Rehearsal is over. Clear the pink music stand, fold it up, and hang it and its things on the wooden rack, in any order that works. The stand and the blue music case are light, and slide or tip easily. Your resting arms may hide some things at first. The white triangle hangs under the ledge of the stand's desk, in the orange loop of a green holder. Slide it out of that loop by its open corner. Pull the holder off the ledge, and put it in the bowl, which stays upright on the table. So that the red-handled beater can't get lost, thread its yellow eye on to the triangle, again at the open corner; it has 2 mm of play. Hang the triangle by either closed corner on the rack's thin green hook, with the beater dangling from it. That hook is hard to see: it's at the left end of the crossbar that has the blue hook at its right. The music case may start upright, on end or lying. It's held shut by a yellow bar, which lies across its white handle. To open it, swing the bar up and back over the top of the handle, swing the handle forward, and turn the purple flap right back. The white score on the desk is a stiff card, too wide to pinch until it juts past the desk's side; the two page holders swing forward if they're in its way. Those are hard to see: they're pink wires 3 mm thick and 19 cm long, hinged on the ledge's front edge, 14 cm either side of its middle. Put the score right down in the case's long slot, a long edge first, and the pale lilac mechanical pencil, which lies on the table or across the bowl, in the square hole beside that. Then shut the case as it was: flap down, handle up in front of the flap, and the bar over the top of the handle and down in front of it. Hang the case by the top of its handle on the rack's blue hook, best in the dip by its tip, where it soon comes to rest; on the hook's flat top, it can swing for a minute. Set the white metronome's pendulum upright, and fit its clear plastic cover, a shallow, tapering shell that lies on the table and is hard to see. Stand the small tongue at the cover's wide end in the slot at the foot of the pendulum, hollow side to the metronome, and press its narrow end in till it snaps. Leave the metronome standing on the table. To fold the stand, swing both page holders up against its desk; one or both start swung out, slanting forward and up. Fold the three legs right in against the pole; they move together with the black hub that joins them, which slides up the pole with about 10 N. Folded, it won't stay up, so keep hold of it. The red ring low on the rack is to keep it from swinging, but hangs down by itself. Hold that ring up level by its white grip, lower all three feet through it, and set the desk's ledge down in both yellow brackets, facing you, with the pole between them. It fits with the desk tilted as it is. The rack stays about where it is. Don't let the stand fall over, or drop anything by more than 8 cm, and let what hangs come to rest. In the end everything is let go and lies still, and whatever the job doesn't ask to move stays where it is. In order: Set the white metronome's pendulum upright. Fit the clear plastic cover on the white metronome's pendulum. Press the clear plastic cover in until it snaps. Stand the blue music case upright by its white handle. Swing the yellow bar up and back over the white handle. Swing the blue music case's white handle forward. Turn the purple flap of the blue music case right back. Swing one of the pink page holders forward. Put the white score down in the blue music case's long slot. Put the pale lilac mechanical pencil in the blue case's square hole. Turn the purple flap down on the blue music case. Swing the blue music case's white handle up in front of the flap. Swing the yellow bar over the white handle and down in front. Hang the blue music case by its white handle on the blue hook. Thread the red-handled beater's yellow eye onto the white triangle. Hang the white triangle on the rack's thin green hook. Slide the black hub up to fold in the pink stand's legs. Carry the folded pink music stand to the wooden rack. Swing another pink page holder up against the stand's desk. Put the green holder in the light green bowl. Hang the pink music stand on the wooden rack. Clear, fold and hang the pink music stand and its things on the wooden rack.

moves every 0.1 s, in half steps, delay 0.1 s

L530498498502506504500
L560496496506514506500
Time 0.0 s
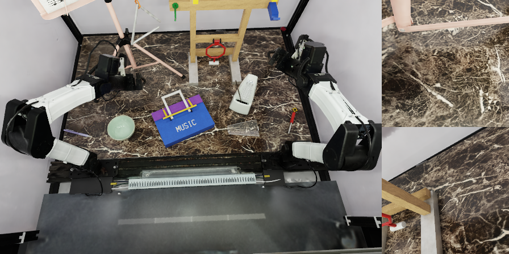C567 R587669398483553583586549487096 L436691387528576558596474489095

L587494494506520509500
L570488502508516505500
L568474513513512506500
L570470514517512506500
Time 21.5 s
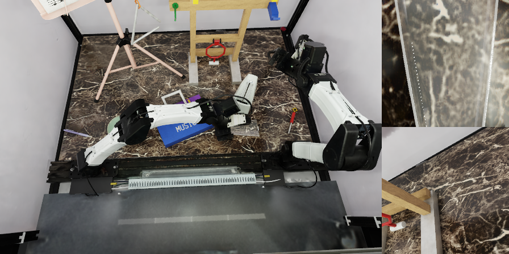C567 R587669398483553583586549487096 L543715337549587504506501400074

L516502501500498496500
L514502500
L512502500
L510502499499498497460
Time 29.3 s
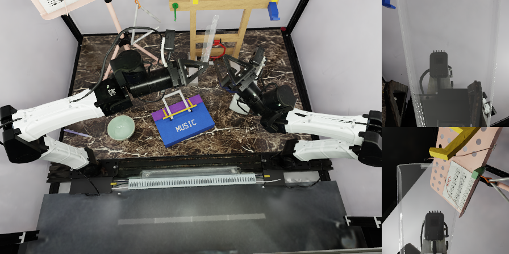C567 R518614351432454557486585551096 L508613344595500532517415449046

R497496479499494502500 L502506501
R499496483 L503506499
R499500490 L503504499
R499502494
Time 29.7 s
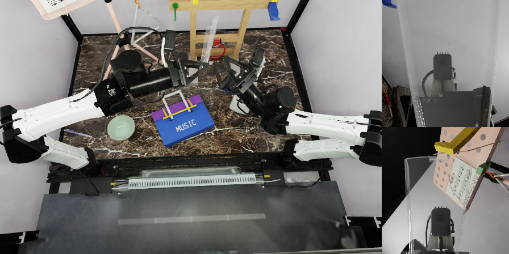C567 R518613349431453555483584551096 L508613344595500532517415450046

R499502494
R499502494
R499502494
R499502497
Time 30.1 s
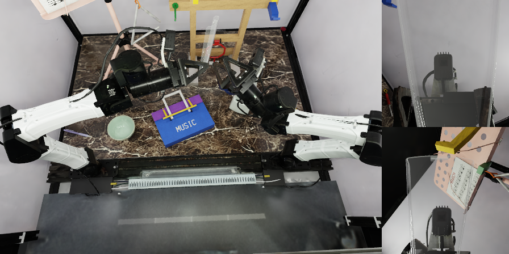C567 R518613348431453555483584551096 L508613344595500532518415450046

hold
hold
R498504499
R500504500
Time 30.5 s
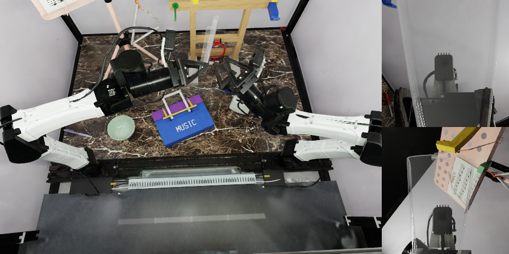C567 R518613348431453555483584551096 L508613344595500532518415450046

hold
hold
hold
hold
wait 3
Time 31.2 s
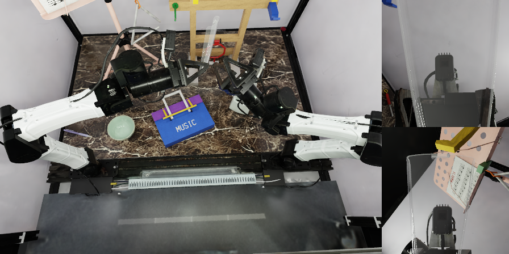C567 R518613348431453555483585551096 L508613344595501532518416450046

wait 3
R495486508501498498500
R490476515
R484462521502494497500
R482446524501492498500
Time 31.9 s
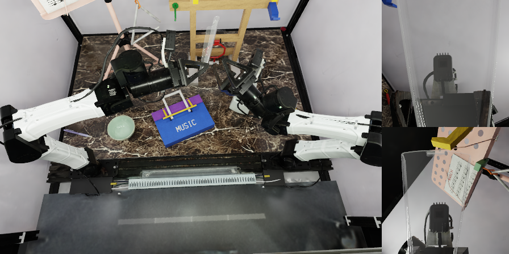C567 R517614348429455555484585550096 L508613344595501532518416450046

R483454520503492499500
R485474509501494498500
R477486509
R474482514
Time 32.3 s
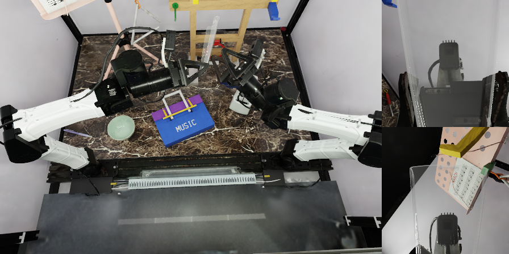C567 R516609351428455553483585550096 L508613344595501532518416450046

R472474518
R480472513
R485472512
R488472511
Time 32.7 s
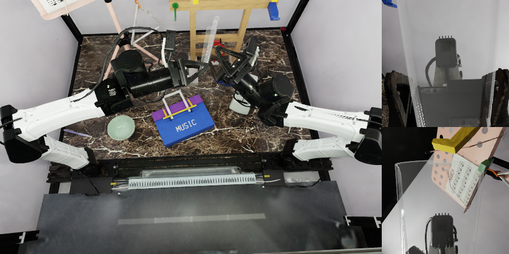C567 R513609352427456553484586549096 L508613344595501532518416450046

R486470515
R486468515
R485470516
R490474512
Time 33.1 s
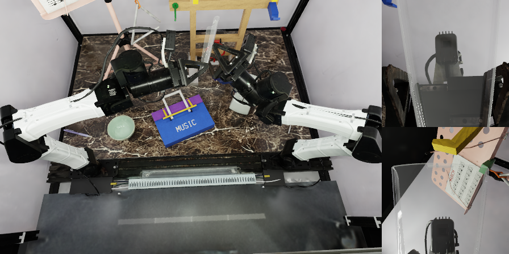C567 R511607354427456553484586549096 L508613344595501532518416450046

R493476510
R496480507
R497480505
R497480505503500502460
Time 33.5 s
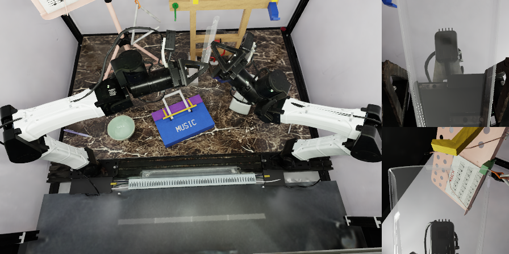C567 R510607354427456553484586549096 L508613344595501532518416450046

R497480505503500502460
R500482504503500502460
R501488503502500501460
R502490501502500501460 L501504498
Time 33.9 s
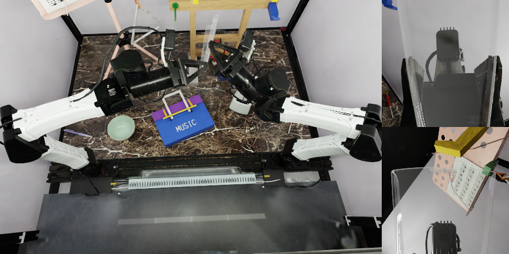C567 R509605355427456552484585549062 L508613344594500533518416449046

R502492501501500503460 L499506497
R502494501 L500506496
R503494499 L500508496
R503494499 L500508496
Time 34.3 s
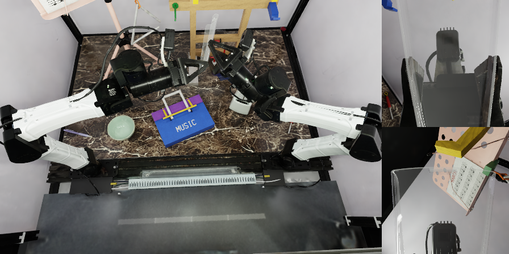C567 R509605355427456552484585550062 L508612345594500534518416449046

R503494499 L500508496
R503494499 L500508496
R503494499 L500508496
R503496499 L500508496
R503496499 L500508496
R503496499 L500508496
R503496499 L501508498
R503496499 L502506497
R504494498 L502506497
R504494498 L502506497
R504496498 L501506498
R504494498 L501506498
R504494498 L502506497
R504496498 L502506497
R504496498 L502506497
R504496498 L501506498
R504494498 L500506500
R503496499 L500506500
R503496499 L500504500
R503496499 L501504498
R504494498 L500504500
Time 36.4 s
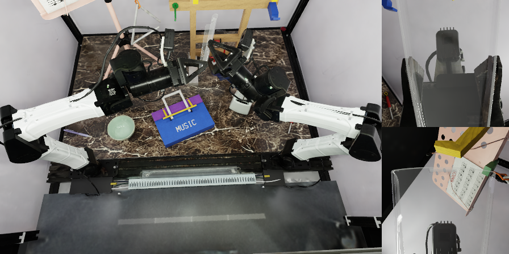C567 R509605355427456552484585550062 L508612345594499533518416449046

R503496499 L500504500
R503496499 L500504500499500502531
R503496499 L500504500499500502531
R503496499 L500504500499500502529
R496508502 L496486509502494497500
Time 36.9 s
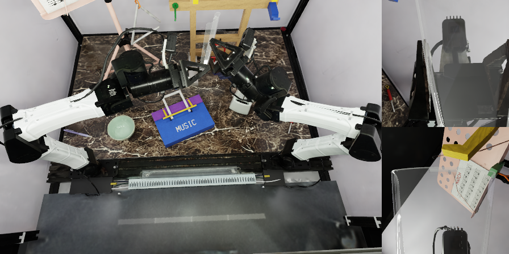C567 R510603355428453551480584550062 L508615343595503530518415450074

R493514503498502492490 L495476516504490493500
R493514503498502492490 L495476516504490493500
R493514503498502492490 L495476516504490493500
R493514503498502492490 L477478506504492493500
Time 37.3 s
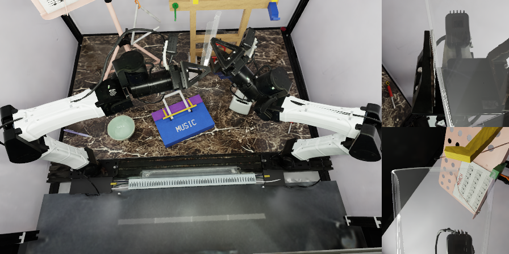C567 R510603355429453552480584550062 L508616343596504529519415450075

R492512502500500493490 L459478497504492493500
R493510500502500494490 L445478489504496493500
R493508500 L441480481504498493500
R496506500 L447484482
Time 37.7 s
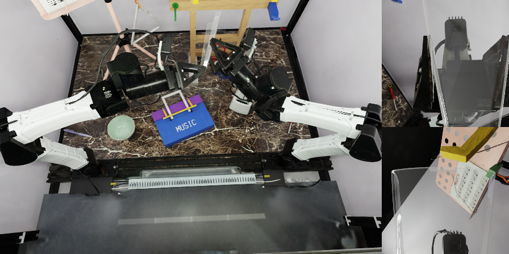C567 R510604355428454552482585550062 L504614342595502532519415450075

R496506500 L467498493
R496504500 L475510498
R496504500 L480514501
R497502501 L478516500
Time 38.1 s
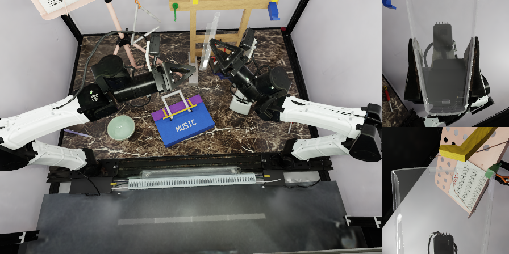C567 R510604355428455552483585550062 L499612340595499532516416449075

R497502501 L475508498
L473504497
L474504500
L478506500
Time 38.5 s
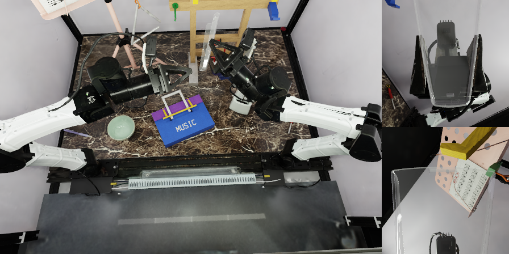C567 R510604355427455552483585550062 L496612339595499532517416449075

L486510503
L492512502
L495512504
L495512504
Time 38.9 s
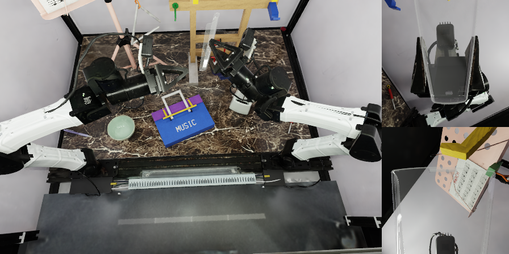C567 R510604355427455552483585550062 L494612339594499533517416449075

L495510504
L494508501
L497502498
L498498496
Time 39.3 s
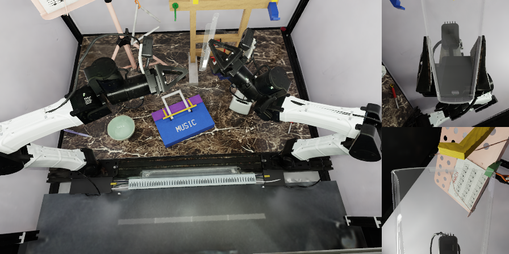C567 R510604355427455552483585550062 L494613340594500533518416450075

L499498497
hold
hold
hold
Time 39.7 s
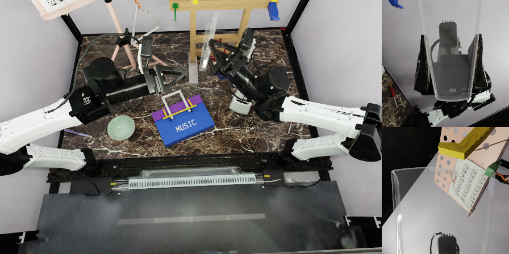C567 R510604355427455552483585550062 L494613339595500532517416449075

R502512508502512489490
R501524517507522478490
R501534524510532466490
R502540527512536460490
R503542528514538457490
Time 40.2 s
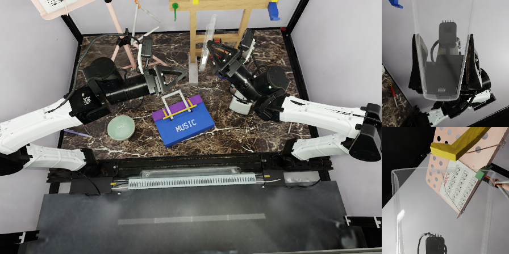C567 R509607357427460556495584554062 L494613339595500532517416449075

R506542528515538455490
R507542526517538451490
R506542523515536450490
R505542518516534449490
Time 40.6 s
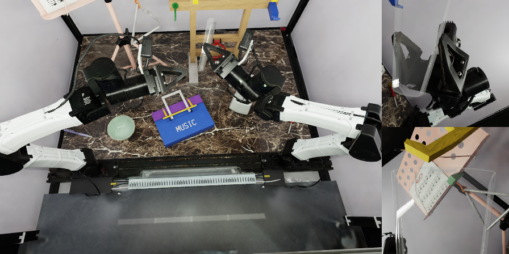C567 R510613362430471565521579558062 L494613339595500532517416449075

R505542515515532448490
R505544510516530446490
R505544510514528445490
R506546509514526445490
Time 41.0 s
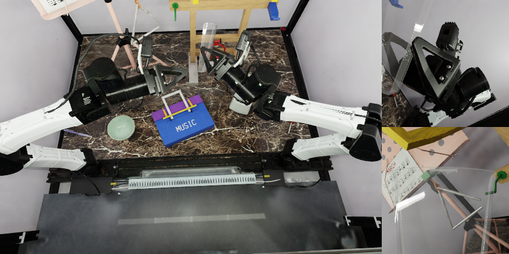C567 R510619365435481573546567558062 L494613339595500532517416449075

R507546507514524442490
R508546505514522442490
R509548504513520439490
R511548502513518439490
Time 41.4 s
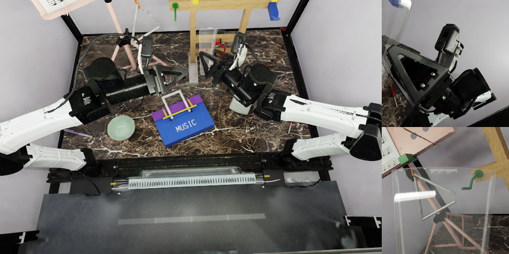C567 R511625366439492579567549556062 L494613339595500532517416449075

R512548500513518439490
R514548497513516439490
R514546497513514439490
R517546496514512438490
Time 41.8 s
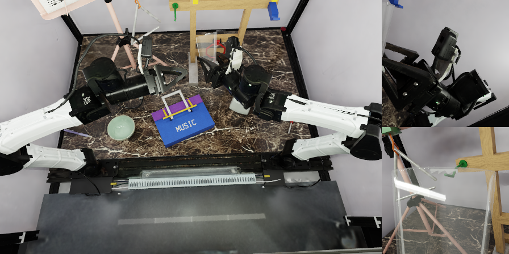C567 R513631367444503583581525553062 L494613339595500532517416449075

R517544496514512438490
R518544495512510437490
R519542493511508438490
R519542493511508438490
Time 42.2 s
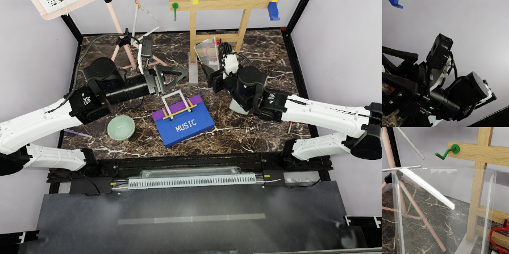C567 R515636367449513585586499551062 L494613339595500532518416449075

R522544492511506435490
R523546491511504435490
R523544491511504435490
R519534493509504453490
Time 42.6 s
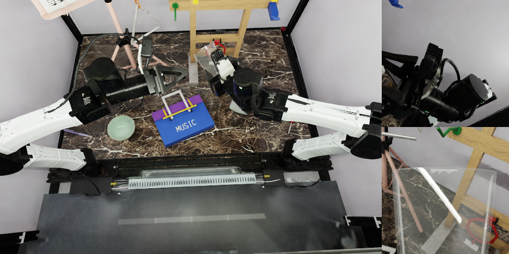C567 R517642367455522587583473549062 L494613339595500532518416449075

R517530492508502455490
R517526492507502459490
R515524491507502459490
R513518491505502470490
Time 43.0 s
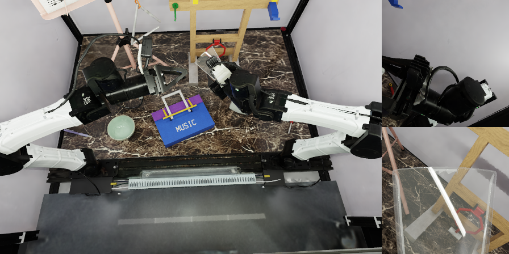C567 R519646366460528587575456549062 L494613339595500532517416449075

R513516491505502470490
R514516493505502470490
R514518493506502468490
R514518493506500468490
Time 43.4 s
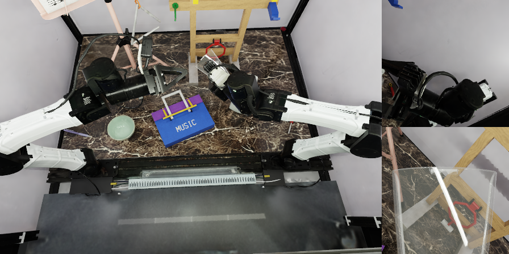C567 R520648366463532587568446549062 L494613339595500532517416449075

R512514493505502474490
R509508494504502483490
R506504494504502491490
R506502494503502495490
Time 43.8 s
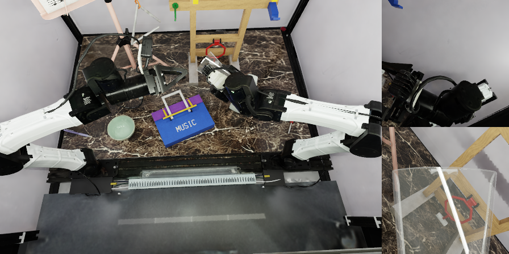C567 R521650366465534587562439549062 L494613339595500532517416449075

R506502494503504495490
R504502493
R505502496
R504502498
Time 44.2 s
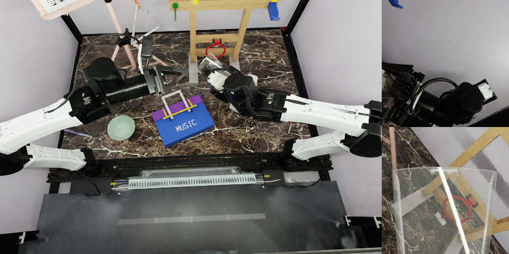C567 R521650365466534588561437548062 L494613339595500532517416449075

R504502500
R503504499
hold
hold
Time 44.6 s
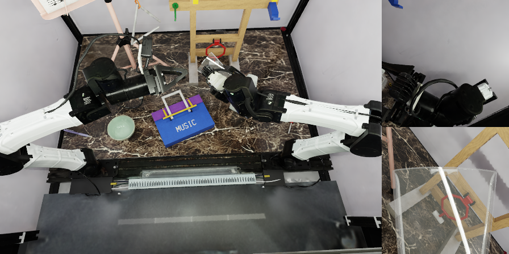C567 R522649365468533589562436546062 L494613339595500532517416449075

hold
R506512499501496484490
R512522496502496468490
R518530495503494454490
R520534494504492446490
R522534492505492441490
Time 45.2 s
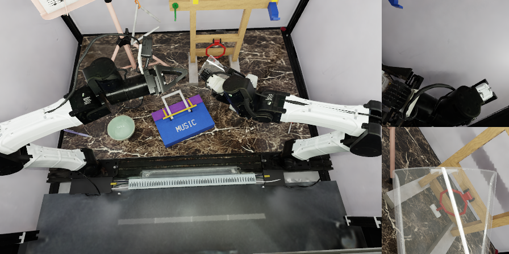C567 R524652364470537588552429547062 L494613339595500532517416449075

R523532494505492441490
R523528494505490441490
R525524495505490441490
R527522496504490443490
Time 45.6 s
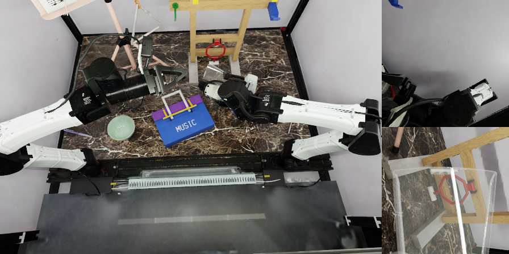C567 R527658363477543587527417548062 L494613339595500532517416449075

R525522495504490443490
R528524494502490442490
R528524494503488440490
R529522495501488439490
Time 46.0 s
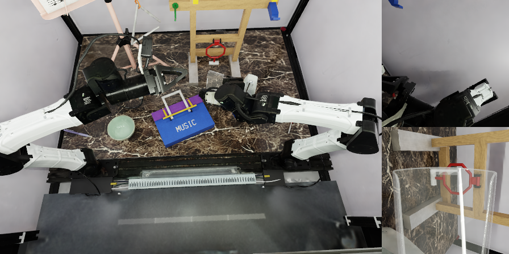C567 R530662362484548587501412548062 L494613339595500532517416449075

R529522495501488439490
R531522496500488441490
R532522495500488441490
R534522496499486440490
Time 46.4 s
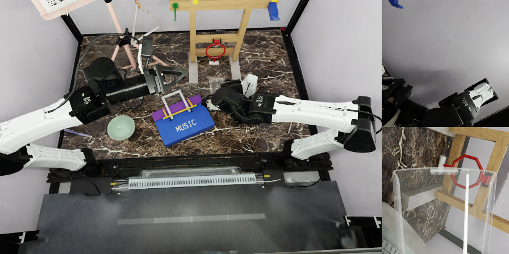C567 R533666361492551585474416548062 L494613339595500532517416449075

R534520496499486440490
R535522497497486438490
R535520497497488438490
R537520498495488437490
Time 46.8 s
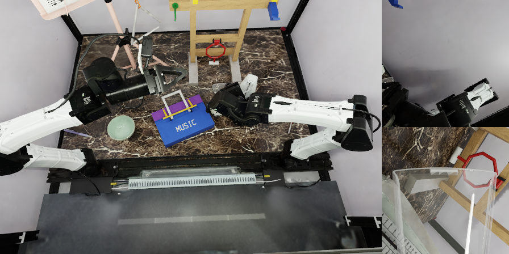C567 R537670360500554584450427547062 L494613339595500532517416449075

R539520499495488437490
R540520500494488439490
R545518500492488438490
R547520502492490438490
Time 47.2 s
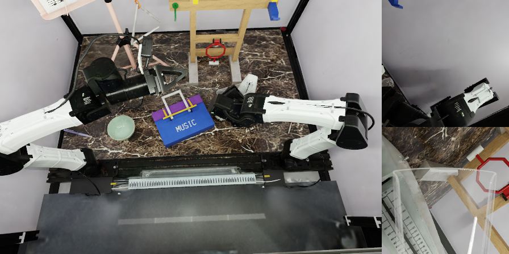C567 R541674359509556582430445545062 L494613339595500532517416449075

R550520504492490435490
R549518505491492437490
R549514505491492444490
R546510506492494450490
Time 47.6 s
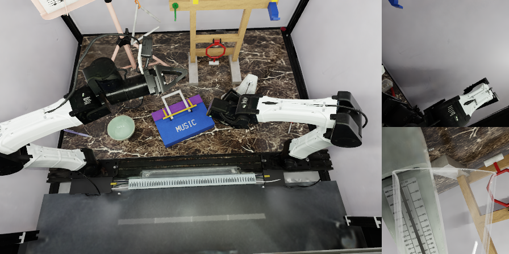C567 R545678359518556581416467542062 L494613339595500532517416449075

R539502506495498463490
R536504507496498466490
R536506507496500466490
R538506508494498465490
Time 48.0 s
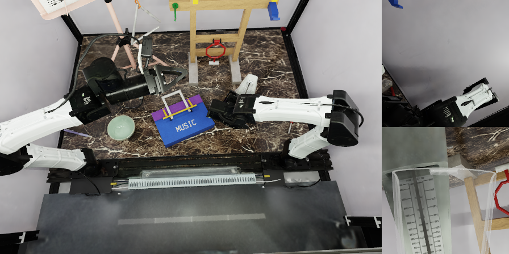C567 R547679359523556580410480540062 L494613339595500532517416449075

R541508507493498462490
R539506506496500466490
R533502505497500472490
R531500503498502477490
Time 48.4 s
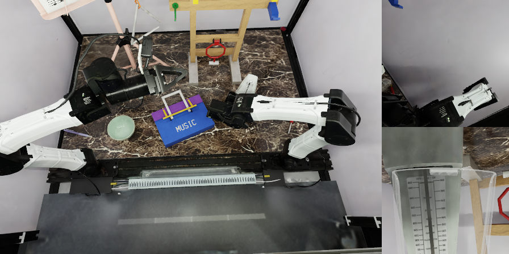C567 R549681359527556579408490539062 L494613339595500532517416449075

R527498503499502483490
R527498503500502486490
R526498505500502486490
R522498502499502487490
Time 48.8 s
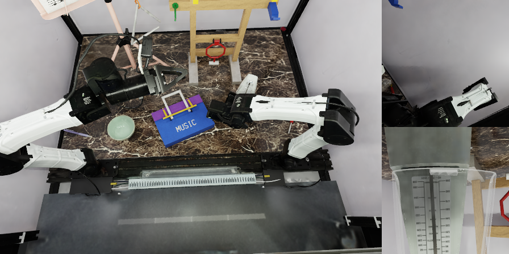C567 R550681360529555579408493538062 L494613339595500532517416449075

R518500502499502490490
R510502499499500494490
R506502499
R501504498
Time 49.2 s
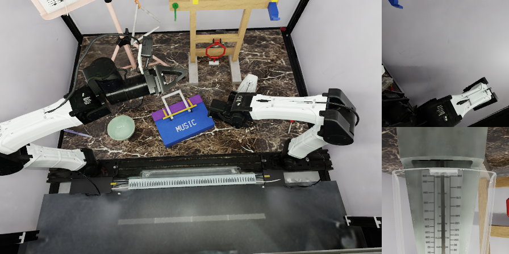C567 R552680360532554578408498539062 L494613339595500532517416449075

R501504498
hold
hold
hold
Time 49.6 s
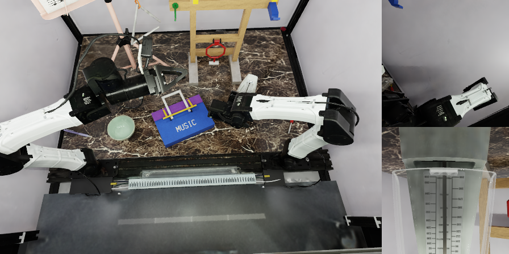C567 R553680360532554578408499539062 L494613339595500532517416449075

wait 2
R502504508496500502490
R505506515494498506490
R504508519491498506490
R499504513492498509490
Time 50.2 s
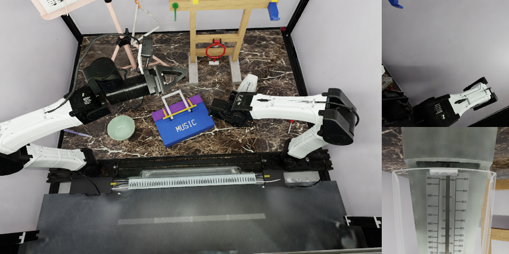C567 R554681361534554577408501540062 L494613339595500532517416449075

R491502511491496511490
R491504511491494511490
R494506513490494512490
R496506514489496514490
